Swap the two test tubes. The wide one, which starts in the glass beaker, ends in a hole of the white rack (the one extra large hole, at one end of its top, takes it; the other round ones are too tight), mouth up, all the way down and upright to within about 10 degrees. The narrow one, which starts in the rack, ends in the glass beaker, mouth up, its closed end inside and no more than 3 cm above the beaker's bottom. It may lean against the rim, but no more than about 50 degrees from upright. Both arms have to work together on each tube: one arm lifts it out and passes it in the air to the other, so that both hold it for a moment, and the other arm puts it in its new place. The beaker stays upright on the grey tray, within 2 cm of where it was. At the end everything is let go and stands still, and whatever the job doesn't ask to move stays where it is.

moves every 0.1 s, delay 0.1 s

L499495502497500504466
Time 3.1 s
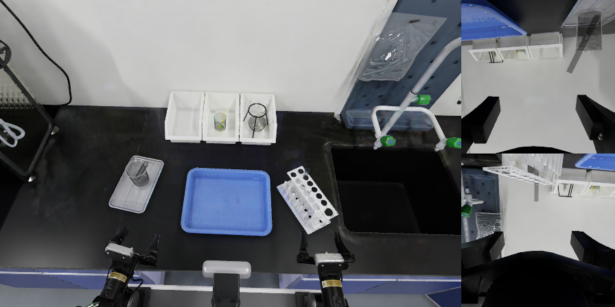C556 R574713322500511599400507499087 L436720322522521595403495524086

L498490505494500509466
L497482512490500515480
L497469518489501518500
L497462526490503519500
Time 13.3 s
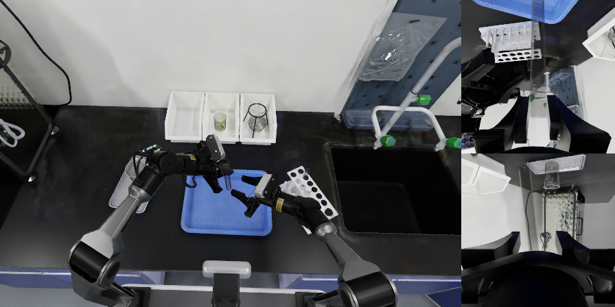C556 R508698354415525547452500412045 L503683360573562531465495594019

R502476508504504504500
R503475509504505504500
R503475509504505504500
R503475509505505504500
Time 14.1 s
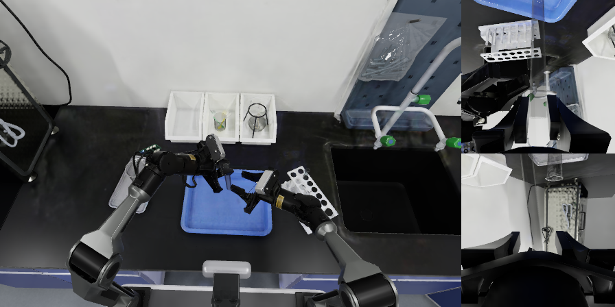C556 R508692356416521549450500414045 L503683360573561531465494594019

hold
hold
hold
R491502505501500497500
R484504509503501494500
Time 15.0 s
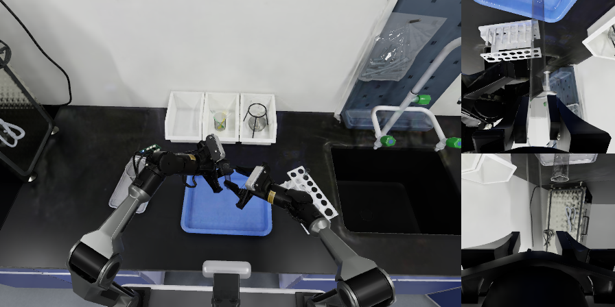C556 R503691359418524552448507415045 L503683360573561531465494594019

R493508506502500494500
R494507505501500496500
R494507505501500496500
R493507506501499497500
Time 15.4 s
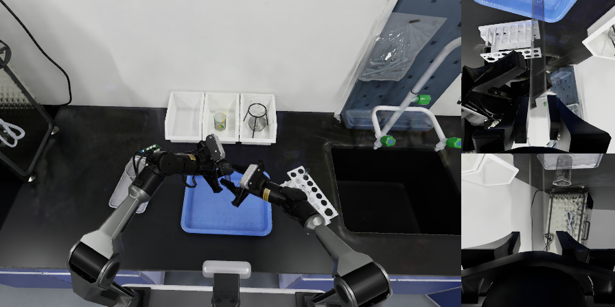C556 R500693361419527552448510415045 L503683360573561531465494594019

R493506506501500497500
R494505505
R497504503501500498465
R499503502501500498465
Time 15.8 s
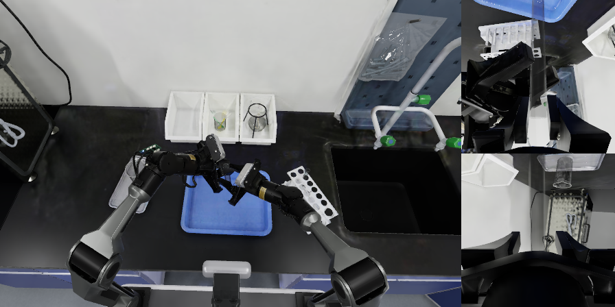C556 R498694362419528552449511415038 L503683360573561531465494594019

R500503501501500498479
R500503501500500498491
R500503501500500498492
R500503501500500499492
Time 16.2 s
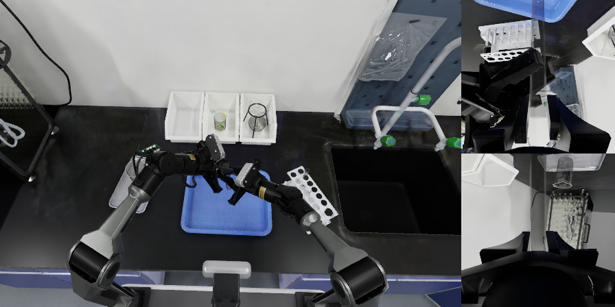C556 R498694363419528552449511415019 L503683361573561531465494594019

R500503500
R500503500
R500503500
R501502500
R501502501
R500502500
R500502500
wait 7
L501500500500500500530
L501500500500500500530
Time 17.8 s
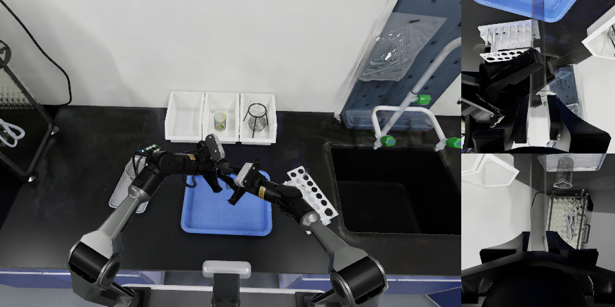C556 R498694363420528552449512415019 L503683361573561531465494594023

L500500500500500500520
R500495498 L500501500
R500494498 L500501500
R500495498
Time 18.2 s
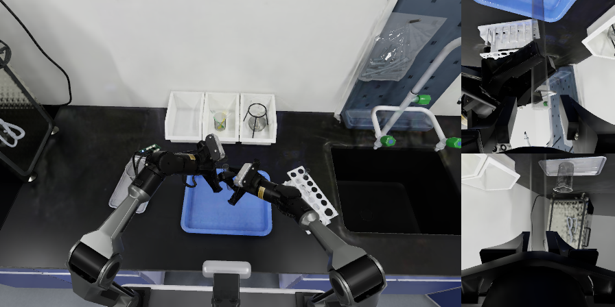C556 R498696363420530553448512415019 L503683361573561531465494593048

R500495498
R500495498 L487500494
R500495499 L473500488
R500496499 L475501489
R512497504500503501490 L471506489502504503500
R523497509500506501490 L468513487505508505500
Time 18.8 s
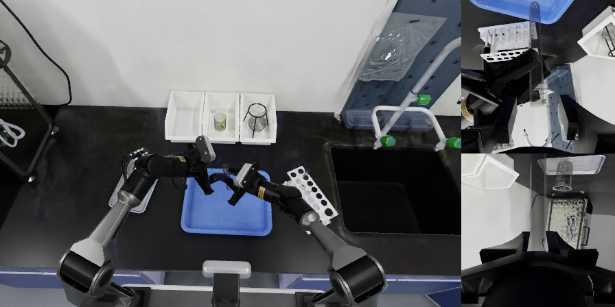C556 R498695363420529552449512415019 L496681358573560533464492593048

R524498510500506501490 L471515487504508505500
R530499511500508501490 L477516489506509505500
R536500512499510501490 L483516490506511505500
R540500513499511501490 L484518490507512505500
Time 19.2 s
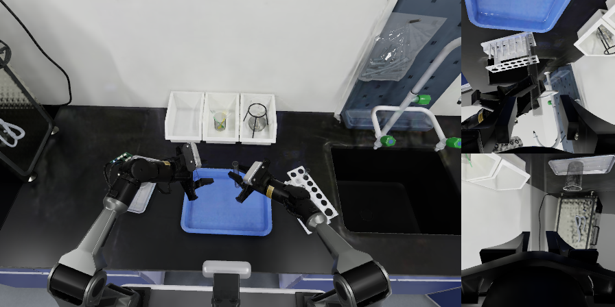C556 R507694366424528558442511419019 L487683356573560533472481594048

R542500512499512501490 L486518490506512504484
R543501510499512501490 L488517490505511503484
R543501509499511501490 L490516490504510503493
R543502507498512501490 L494513491501507502500
